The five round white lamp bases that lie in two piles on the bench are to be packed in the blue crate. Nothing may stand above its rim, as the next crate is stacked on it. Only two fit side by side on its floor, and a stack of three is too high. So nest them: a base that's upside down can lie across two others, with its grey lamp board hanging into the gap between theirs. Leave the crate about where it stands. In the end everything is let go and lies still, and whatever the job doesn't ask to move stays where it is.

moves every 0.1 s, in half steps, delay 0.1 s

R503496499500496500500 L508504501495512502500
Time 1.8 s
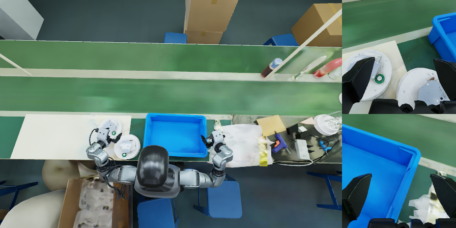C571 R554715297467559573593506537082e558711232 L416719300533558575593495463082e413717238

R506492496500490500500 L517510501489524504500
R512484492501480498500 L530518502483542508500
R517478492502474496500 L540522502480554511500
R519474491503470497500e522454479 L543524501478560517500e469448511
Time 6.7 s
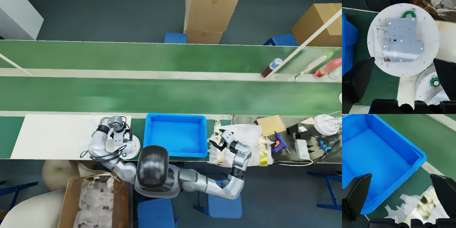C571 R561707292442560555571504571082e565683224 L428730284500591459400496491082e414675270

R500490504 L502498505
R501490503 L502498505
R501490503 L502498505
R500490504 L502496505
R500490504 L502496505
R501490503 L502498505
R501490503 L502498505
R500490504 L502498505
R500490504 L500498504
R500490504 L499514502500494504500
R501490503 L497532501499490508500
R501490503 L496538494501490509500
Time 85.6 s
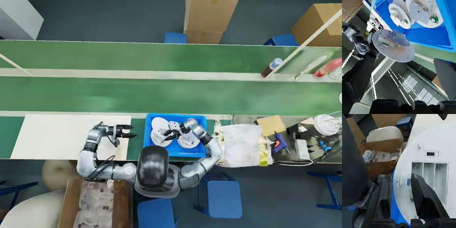C571 R489710286416538462473532591023e555693266 L449706295588546510460564566081e406675249

R550548491532498457490
R551548493532500455490
R551548492532500455490
R553548492532500455490
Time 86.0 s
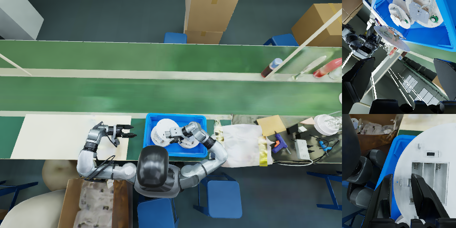C571 R496717283430564469476520595023e559688262 L449706295588546509460564566081e406675249

R554548495532500457490
R554550495532500457490
R542552498525502467490
R532556501517504477490
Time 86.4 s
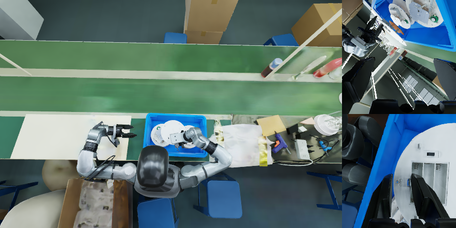C571 R504725280449584481477508597023e562683257 L449706295588546509460564566081e406675249

R519540506509504489490
R516522509505506493490
R511508509504504495490
R510506507502504496490
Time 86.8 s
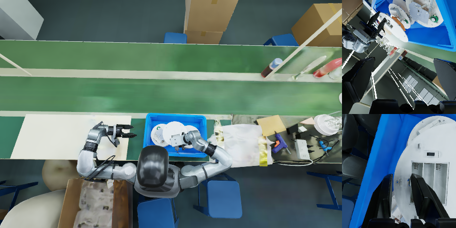C571 R506730280454587485477505597023e562684256 L449706295588546509460564566081e406675249

R510506507502506496490
R511506509502506496490
R509506508502506496490
R511506509502506496490
R511506509502506496490
R509506508502506496490
R509506508502506496490
R509506508502506496490
R509506508
R509506508
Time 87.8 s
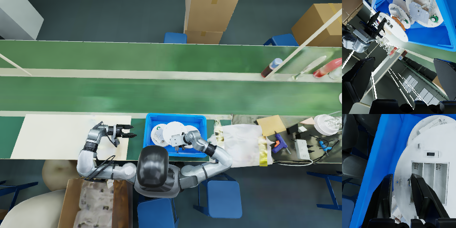C571 R506730280454588485477505597023e562684256 L449706295588546509460564566081e406675249

R508506508
R508506506
R508506506
R507504505
R508504506
R508504506
R507504505
R507504505
R508504506
R508504506
R507504505
R508526508
R509546508
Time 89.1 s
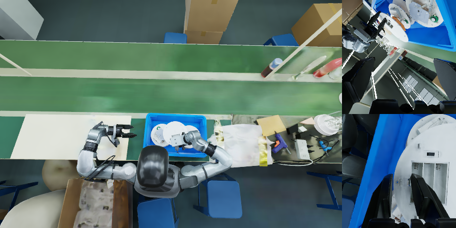C571 R507730280454588485477504597023e562684256 L449706295588546509460564566081e406675249

R508554508
R506548511
R505538509
R508534506
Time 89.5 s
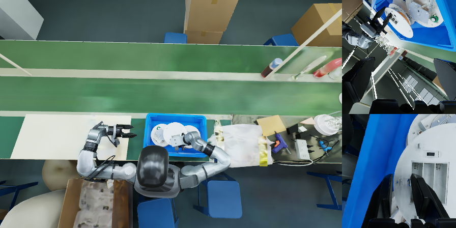C571 R507738280454588485478505597023e562688256 L449706295588546509460564566081e406675249

R509532504
R507532505
R505530504
R507530503
